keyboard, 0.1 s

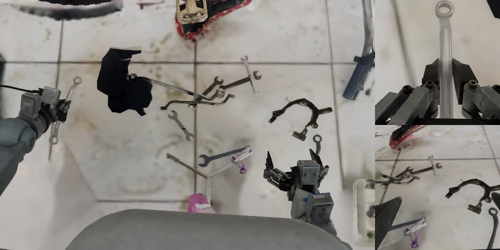R 246 963 190, -4 57 82, 100 -1 5, 101. L -368 1176 385, 17 80 57, 96 0 -29, 14. Camera 1196, 0 97 26, 100 0 0

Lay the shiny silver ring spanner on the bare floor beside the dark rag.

L> z13
